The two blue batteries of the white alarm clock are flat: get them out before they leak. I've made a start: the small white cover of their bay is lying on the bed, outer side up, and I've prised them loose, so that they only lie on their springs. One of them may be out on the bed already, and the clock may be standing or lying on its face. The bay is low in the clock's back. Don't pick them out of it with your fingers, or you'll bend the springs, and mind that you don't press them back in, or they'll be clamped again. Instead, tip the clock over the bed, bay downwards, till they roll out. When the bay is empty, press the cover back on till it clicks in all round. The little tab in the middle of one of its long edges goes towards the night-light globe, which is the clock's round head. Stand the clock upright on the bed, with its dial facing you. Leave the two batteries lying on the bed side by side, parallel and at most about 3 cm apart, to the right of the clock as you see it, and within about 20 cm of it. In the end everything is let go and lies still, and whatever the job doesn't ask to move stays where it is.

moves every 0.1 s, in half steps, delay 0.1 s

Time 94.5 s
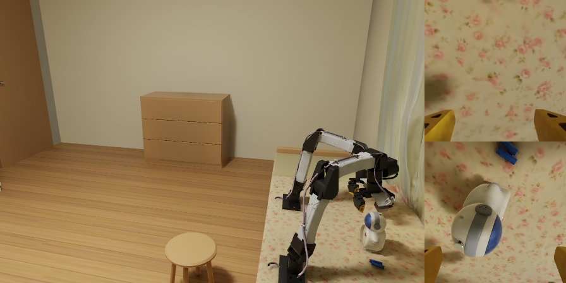C517 R675671548514599507401514496093 L693691613502595470401498487063

done
